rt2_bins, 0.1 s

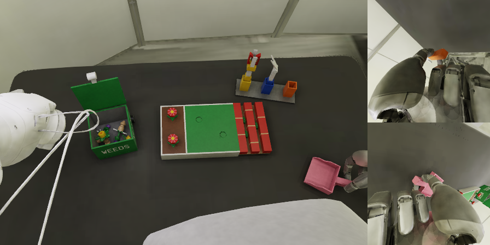R 341 -368 41, -33 16 -93, -76 53 37, 18, tips -47 -77 195, -44 -102 195, -28 -73 100, -8 -77 94, 10 -85 84. L 541 477 120, 42 7 -90, -19 98 -1, 16, tips -46 80 192, -46 105 190, -28 77 99, -7 79 94, 11 86 83. Camera 174 71 766, 45 -2 -89, -4 -100 0

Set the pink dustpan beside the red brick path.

0 128 127 137 128 128 128 255 128 128 128 128 128 128 128 128 128 128 128 128 128 128 128 128 128 128 128 128 128 255 128 128 128 128 128 128 128 128 128 128 128 128 128 128 128
